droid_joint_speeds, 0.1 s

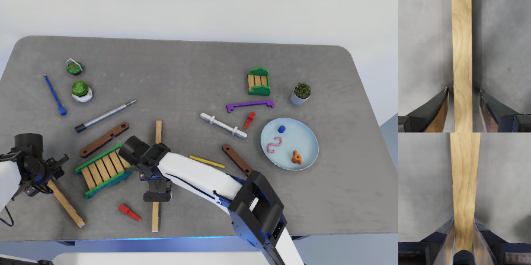R joints 56 127 101 -52 13 -128, 307 63 26, 26 1 -97, -3 100 1, 16. L joints 12 88 45 -33 -7 -31, 278 381 15, 18 17 -97, 70 -72 0, 31. Camera 3 -1 842, 48 -7 -88, -1 -100 8

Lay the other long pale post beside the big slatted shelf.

[0.00, 0.01, -0.05, 0.07, 0.00, 0.00, 1.00, 0.00, 0.00, 0.00, 0.00, 0.00, 0.00, 0.63]
